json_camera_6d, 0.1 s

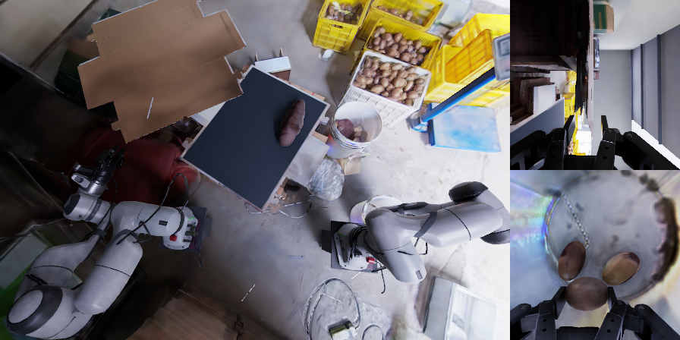R 785 382 1311, -14 38 91, 99 3 14, 59. L -651 -100 928, 44 -87 20, -4 -24 -97, 40. Camera 1466, -4 -27 -96
{"right": {"position": [0.785, 0.382, 1.311], "rotation": [-0.025, -0.922, 0.385, 0.990, 0.032, 0.140], "gripper": 0.059}, "left": {"position": [-0.651, -0.100, 0.928], "rotation": [-0.896, -0.422, 0.139, -0.039, -0.238, -0.971], "gripper": 0.040}}

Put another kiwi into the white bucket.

{"right": {"position": [0.788, 0.388, 1.319], "rotation": [-0.013, -0.918, 0.397, 0.991, 0.043, 0.131], "gripper": 0.059}, "left": {"position": [-0.650, -0.100, 0.928], "rotation": [-0.896, -0.423, 0.139, -0.037, -0.239, -0.970], "gripper": 0.040}}
